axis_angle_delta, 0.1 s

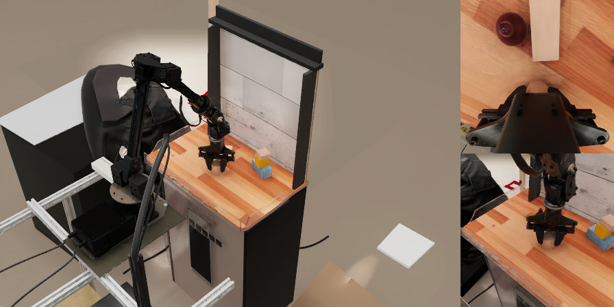R 275 0 23, 2 0 -100, 53 -85 1, 29. Camera -494 -809 975, 55 54 -63, 70 -71 0

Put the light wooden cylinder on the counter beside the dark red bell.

position: 0.1 -0.2 -0.1; rotation: 0.20 0.33 -0.92 0.8; gripper: 1.8
